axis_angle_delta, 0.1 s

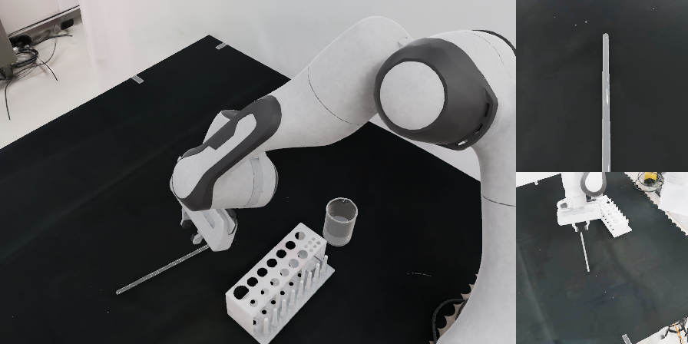R 583 59 98, 11 43 -90, 97 -24 0, 31. Camera 97 376 907, 46 -49 -74, -73 -69 0

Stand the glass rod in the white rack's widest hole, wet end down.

position: 0.4 0.9 -0.8; rotation: 0.93 0.00 -0.37 1.5; gripper: 3.4
